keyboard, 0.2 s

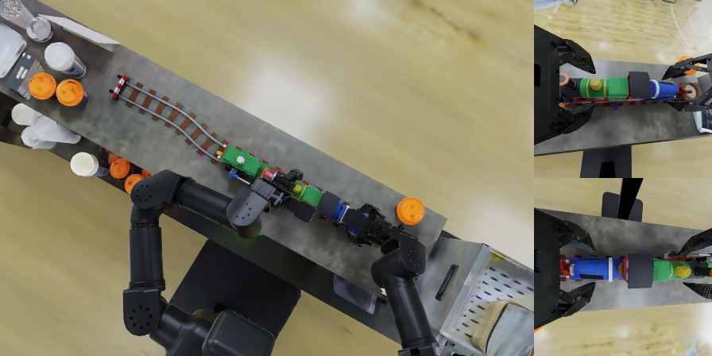R 283 1346 -38, -22 96 15, 45 -4 89, 71. L 85 1316 65, 35 93 9, -46 26 -85, 70. Camera 1438, 0 100 8, 100 0 0

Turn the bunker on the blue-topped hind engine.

R> a1 r1 k6 j3
